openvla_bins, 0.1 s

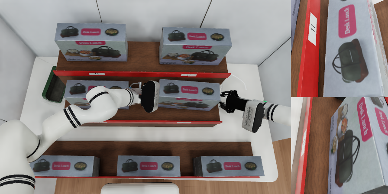R 307 7 836, -55 -21 81, 7 -98 -20, 23. L 32 -14 833, 47 -8 88, -7 99 13, 24. Camera 955, 3 -35 -94

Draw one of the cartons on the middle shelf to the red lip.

123 128 127 128 125 127 101 133 129 126 128 131 130 101
